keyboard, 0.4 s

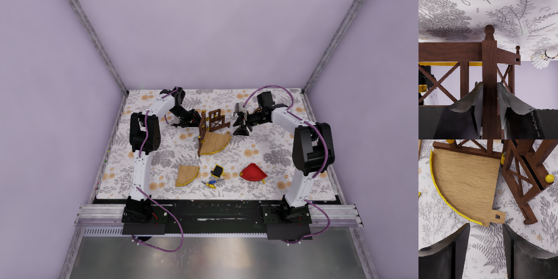R 112 746 503, -88 47 6, 6 -1 100, 43. L -51 778 552, 62 77 -14, 21 0 98, 18. Camera 858, -2 86 51, 100 2 0

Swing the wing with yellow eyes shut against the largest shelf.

R> a3 f14 w26 k1 e2 j3 L> x18
